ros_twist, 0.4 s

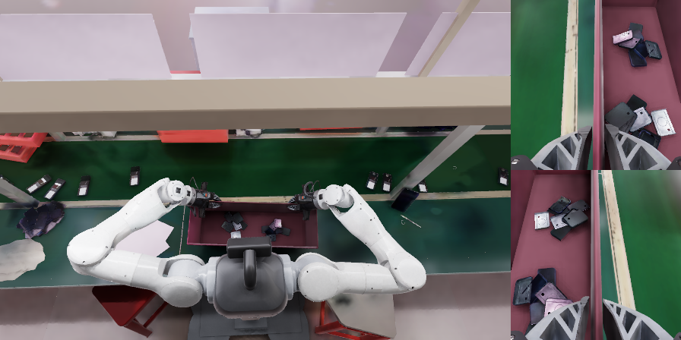R 324 -185 256, 20 62 -75, 98 -6 21, 10. L 343 129 256, 12 -65 -75, -97 6 -22, 10. Camera -135 2 1347, 51 -3 -86, -3 -100 1

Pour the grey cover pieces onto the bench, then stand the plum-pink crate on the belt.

right_twist: {linear: {x: 0.030, y: 0.026, z: 0.051}, angular: {x: -0.02, y: -0.49, z: 0.06}}
right_gripper: {position: 0.000}
left_twist: {linear: {x: 0.014, y: 0.027, z: 0.052}, angular: {x: -0.03, y: -0.49, z: 0.06}}
left_gripper: {position: 0.000}
